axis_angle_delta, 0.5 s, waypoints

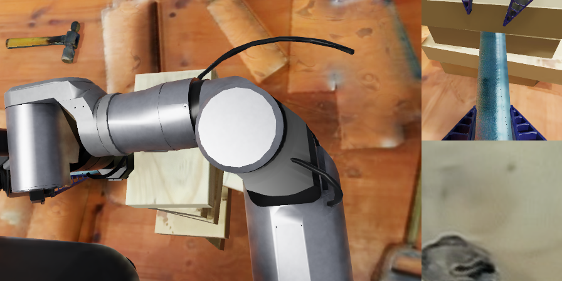R 337 94 192, 25 -10 -96, -97 -5 -25, 49. L 302 213 156, 23 -86 -46, -97 -26 0, 34. Camera 145 -209 891, 27 23 -94, 7 -97 -22

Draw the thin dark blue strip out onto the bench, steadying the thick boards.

right position: 0.1 -0.1 0.1; rotation: -0.06 -0.91 -0.40 0.2
left position: 0.2 4.1 -0.2; rotation: 0.70 0.02 0.71 0.8; gripper: 0.0
